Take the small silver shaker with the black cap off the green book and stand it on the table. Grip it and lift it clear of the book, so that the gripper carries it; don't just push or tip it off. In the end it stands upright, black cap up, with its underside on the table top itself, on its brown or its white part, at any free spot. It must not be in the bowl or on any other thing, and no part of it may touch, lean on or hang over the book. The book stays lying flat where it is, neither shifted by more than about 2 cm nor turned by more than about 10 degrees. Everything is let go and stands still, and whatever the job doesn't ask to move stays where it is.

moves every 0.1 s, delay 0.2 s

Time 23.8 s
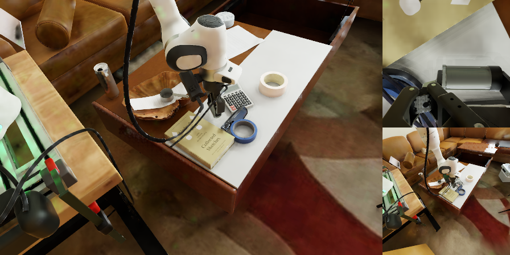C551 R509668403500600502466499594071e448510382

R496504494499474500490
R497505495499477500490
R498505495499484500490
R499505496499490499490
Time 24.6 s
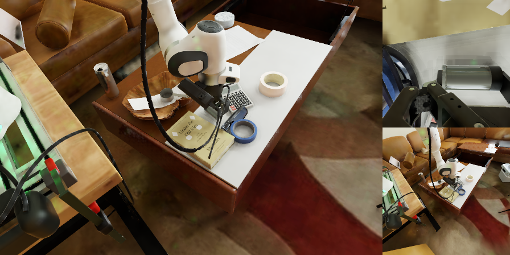C551 R508670403500600502437498577071e450511378

R500500497499497500490
R500500497499497500490
R500500497499497500490
R500500497499497500490
R499500496499497500490
R499500496
R499500497
R499500497
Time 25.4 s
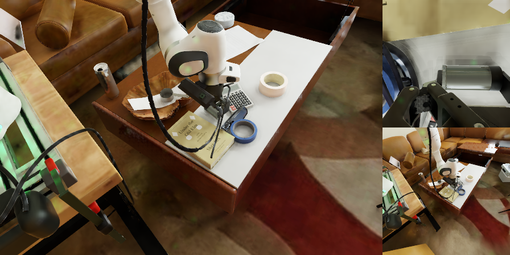C551 R508670403500600501436499576071e450512378

R499500497
R499500497499499500514
R499500497499499500513
R499500497499499500513
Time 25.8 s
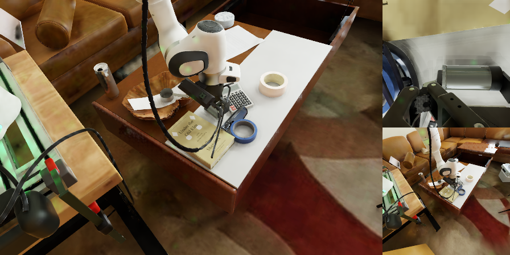C551 R508670403500600501435499576071e450512378

R499499497499499500508
R500499497
R500499497
R500499497
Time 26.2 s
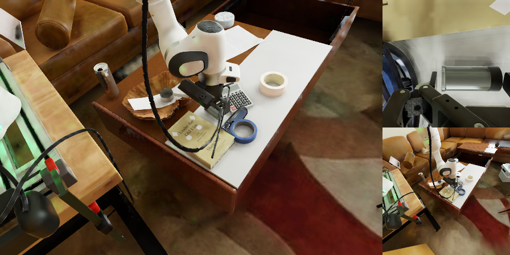C551 R508671403500600501435499576084e450512378

R500499498
R500499498
R500499498
R500499498
R500493498
R500487498
R500480498
R499473498
R497469497499506498500
R495467497499512495500
R493470496499522491477
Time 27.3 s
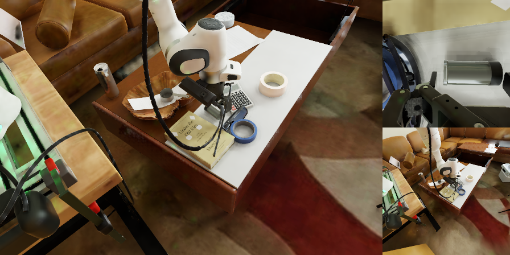C551 R509668403501600501435499576084e450510378

R491473497498530489477
R489478498497537486480
R489480499497541484490
R491483500497543483500
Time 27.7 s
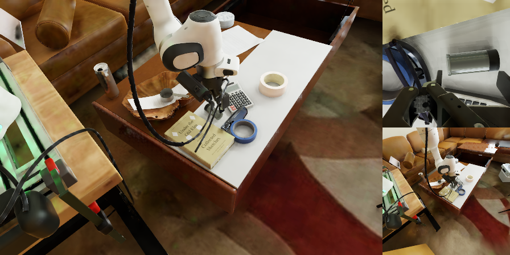C551 R510662402510600501450504587067e447505382

R493485500498544482500
R497488498498544481500
R500492497498544479500
R501495496498544479500
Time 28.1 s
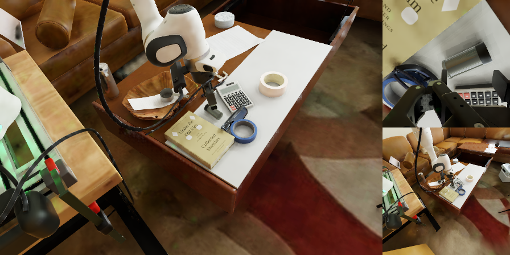C551 R508659403523597491490511599061e434506397

R501498498498543479500
R503500501499541480500
R506501504499539480500
R507502504500536481500
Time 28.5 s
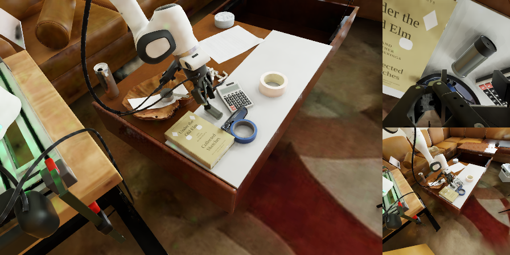C551 R506658401533591476534512593061e415514411

R508503503500533483500e466540502
R507503503501526486500e483527499
R507503502501521489500
R506500502501514493500
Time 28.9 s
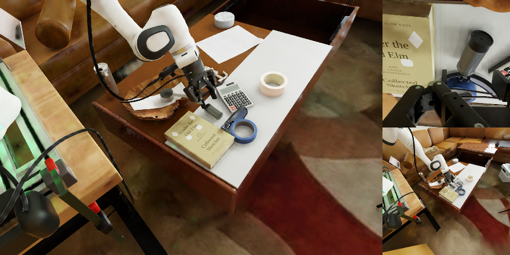C551 R506658402537585462565505576061e399527416

R505497503501509496500
R503496504500505498500
R501496504500504499500
R500496504500504499500
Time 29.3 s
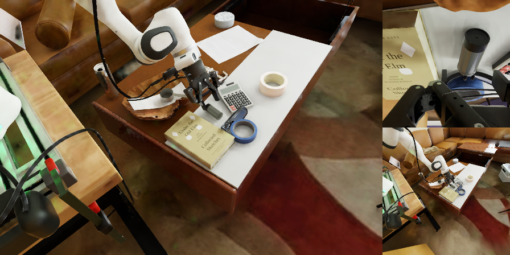C551 R507660401538583458573500568061e398531415

R500496504500504499500
R500496504500503499500
R500496504500503499500
R501503506500504498500
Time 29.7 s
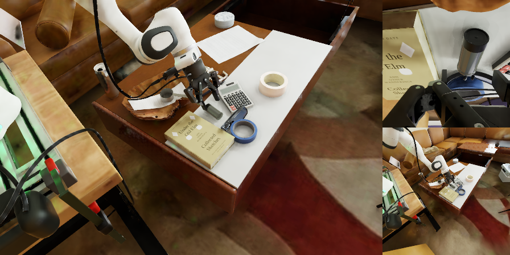C551 R507660401538583458574500568061e398531415

R502510508499505498500
R502510508499505498500
R503512507500504498500e511505495
R503512505500503498500e515502495
R502512505501503499500
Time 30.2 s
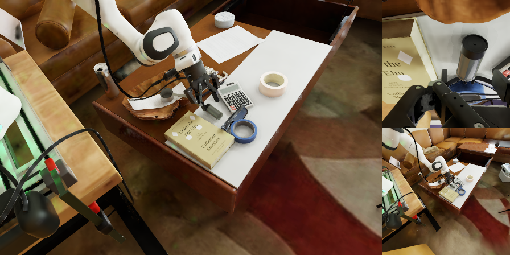C551 R507662402538582457575501566061e398533414

R503511506503503499500
R503507507503503499500
R502507508503503499500e515495497
R501508508503503499500e516494496
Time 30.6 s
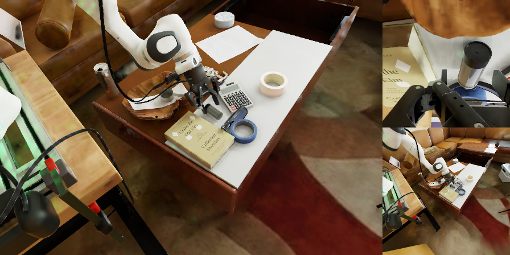C551 R508666401538581455575502566061e401535413

R501510508504503499500
R501507508504503500500
R501503508504503500460
R501500509504503499460e509492499
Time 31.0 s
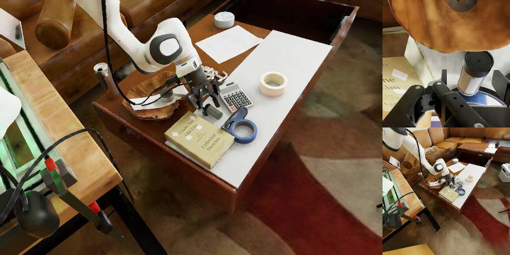C551 R508669401538580454575502566061e403535412

R500499508503503499460
R499499508503503499460
R499498508504503500460
R499497508504503500469
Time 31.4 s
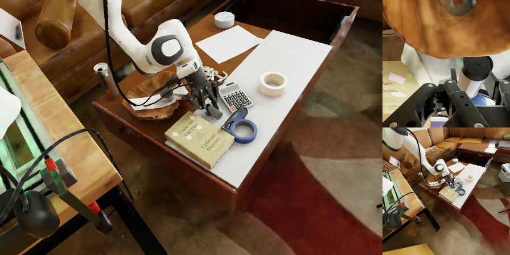C551 R508670401539580454575502566036e405536411

R499497508504503500469
R499497508504503500469
R499497508504503500490
R499497508504503500490
R498497507503503500490
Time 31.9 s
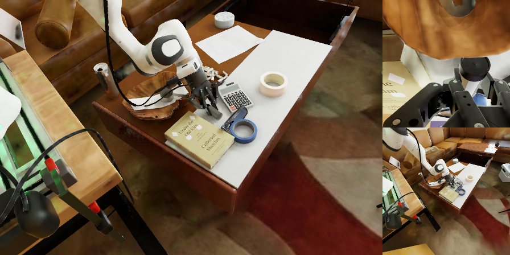C551 R508670402539580455575501566031e405535411

R498498505502502501490
R498498503
R499498501
hold
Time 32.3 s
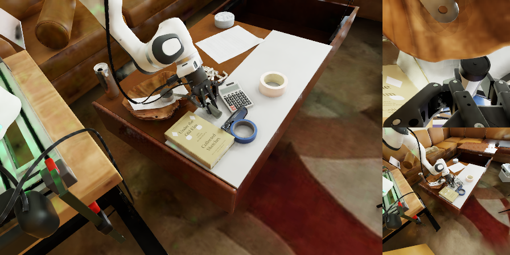C551 R508670403538581456576499565031e406534411

hold
hold
hold
hold
R499499498
R499499498
R499499498
R499499498
R499499499
R499499499
R499499499
R499499499
R499499498
R499499498
R499499498
R499499498
R499499499
R499500499
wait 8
R499498501
R499497501
R499495500
R499493500
R499491499e505485503
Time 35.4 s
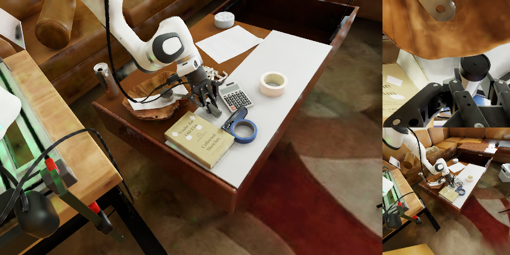C551 R508669404537582456577500564031e407533411

R499489499e506482503
R498487500507501504490
R499486501514502508490
R500485501522503514490
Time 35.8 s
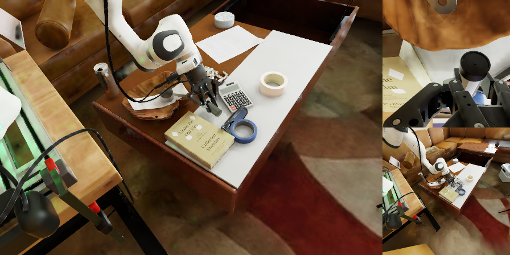C551 R508667403537581455576501565031e409530411

R501482500527502518490
R501480501530502520490
R502477502532502520490
R501476503532502519490
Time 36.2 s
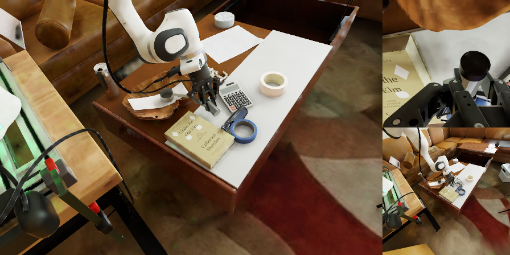C551 R507665404524592470579499562031e422517406

R499478502531502518490
R496481500531502518490
R491487498529502519490
R488491498529502520490
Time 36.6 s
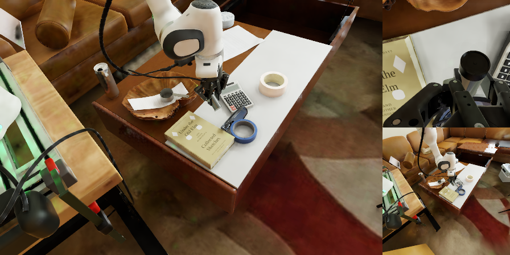C551 R509658406503600502582497558031e446501383

R487494498529502520490
R487497501529502520490
R489500503529503520490
R490512506530505521490
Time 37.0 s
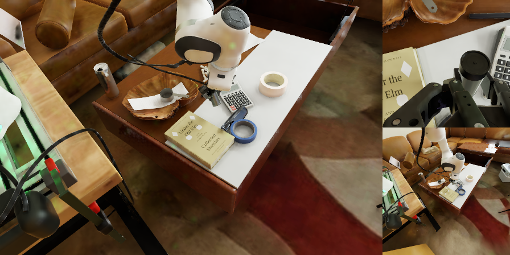C551 R508651405483593532583496556031e457498356

R491523509531506521490
R493533510530507520490
R496538512528507519490
R498540512520507513490
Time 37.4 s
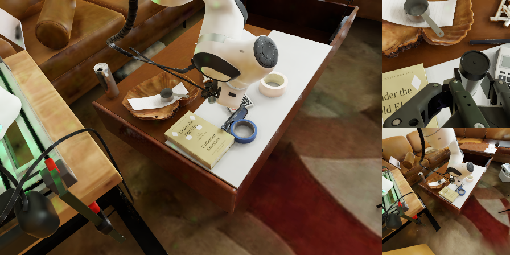C551 R505647404463573558584499554031e460507338

R499540513513506508490
R498536514507505504490
R497531514504504503490
R496527511503503502490
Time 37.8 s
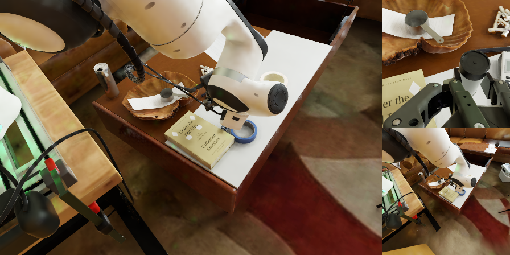C551 R506652404459560568585500552031e459521333

R494525509502503502490e495524519
R493523507502503503490e496521518
R491523505501502503490
R491522504
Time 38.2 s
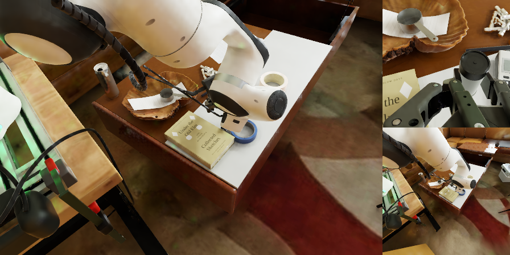C551 R507655406460558571586498551031e458526334

R491522503
R490521503500502502490
R490521502500502502490
R489521502500502502490
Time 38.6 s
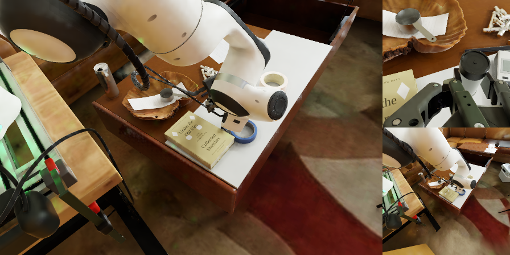C551 R507655407459558571586499551031e458527336

R489521502500502502490
R489521502500502502490
R489521502500502502490
R489521502500502503490
R491519502500502502490
R495513503
R498507502
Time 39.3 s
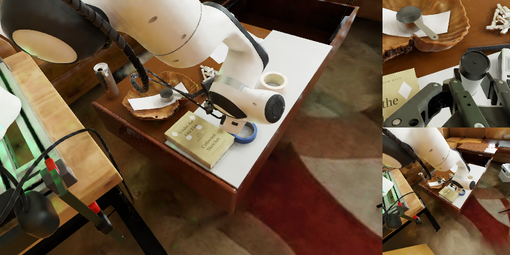C551 R505658407459558571586499551031e458528337

R500504501
R500503501
R499504501
R499504501
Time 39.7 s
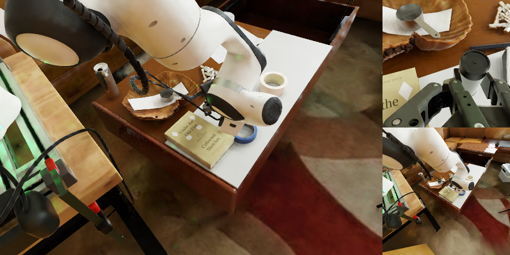C551 R505660407459558571586500550031e457530338

R498504501
R499504501
R499504501
R499504501
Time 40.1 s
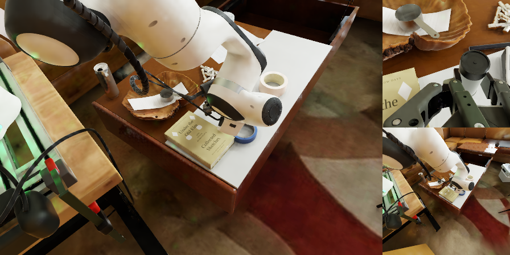C551 R505660407459557571587500550031e457530338

R498504500
R498504500
R498503500
R499502501
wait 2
R499505500
R499508500
R499509500
R499510500
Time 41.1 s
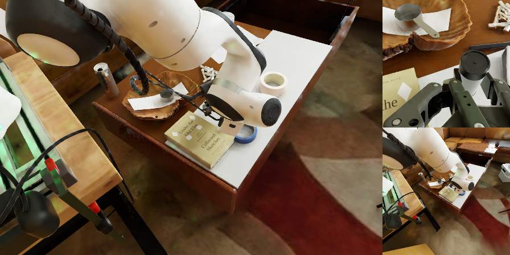C551 R505660407459557571587500550031e457530338

R500510500
R500510500
R500510500e496513511
R500511500e495513511
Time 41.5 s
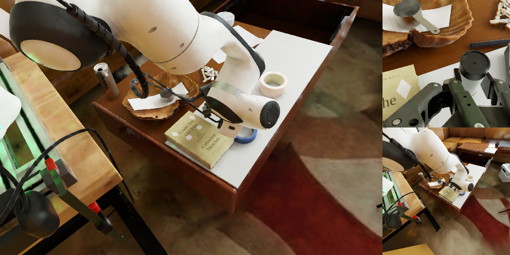C551 R505663407460557571587500549031e456533339

R500511501
R500510501
R500500500
R500500500
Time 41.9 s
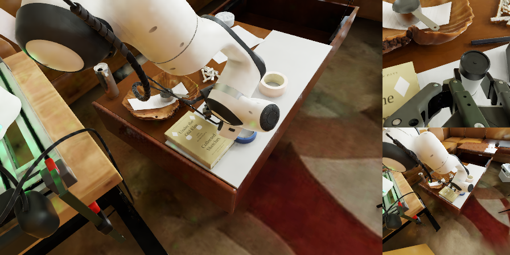C551 R505664407459557571587500550031e456535341

hold
hold
R499500499500500500530
R499500499500500500530
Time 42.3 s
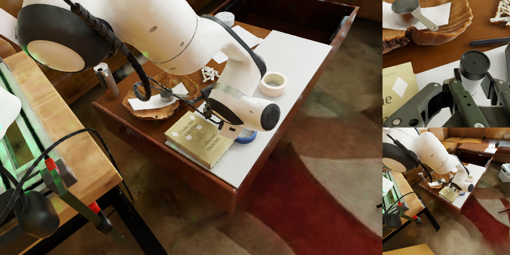C551 R505664408459557571587500550031e455535341

R499500499500500500530
R499500499500500500523
R499500499500500500515
R499500499500500500506
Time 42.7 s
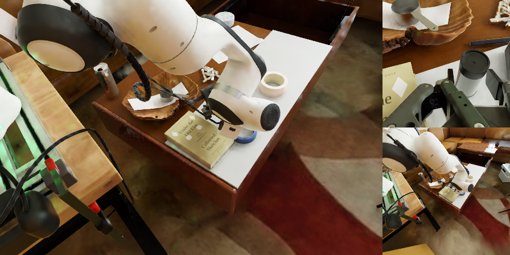C551 R505664408459557572587499550051e455535341

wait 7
R501491496
R504483492
R507469486
R510457480
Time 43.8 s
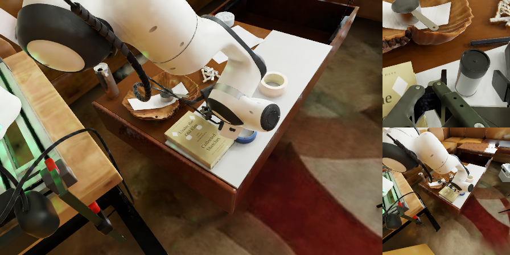C551 R505664407459557572587499550062e456535341

R510447476
R509440473
R505443475e508442486
R501449478e506448489
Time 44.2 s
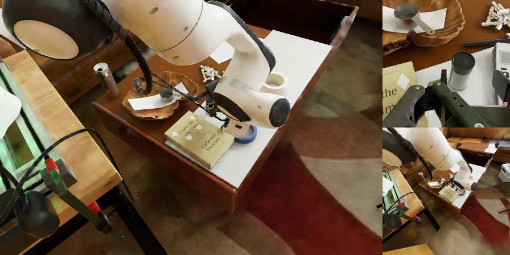C551 R510655403461557572587498549062e458527338

R496465486
R493479494
R491490498
R491495500
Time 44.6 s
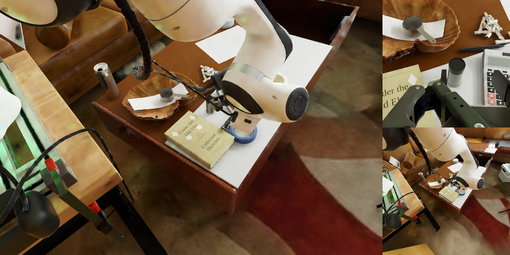C551 R513642397461557572587499549062e460515335

R493497500
R496496500
R498496499
R499495499
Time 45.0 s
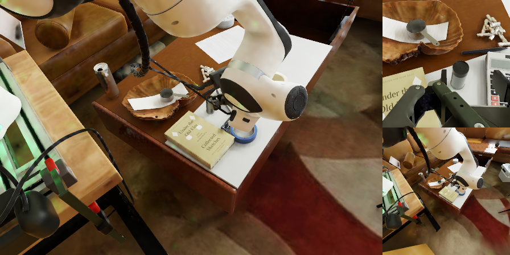C551 R511641397459557572587500550062e460513335

R499495499
R499495500
R499495500
R499495500
R499495500
R499496500
R499497500
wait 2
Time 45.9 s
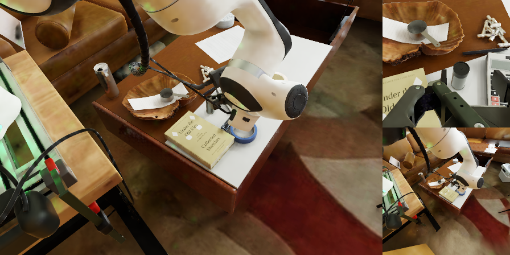C551 R511640397459557571587500550062e460512335

hold
hold
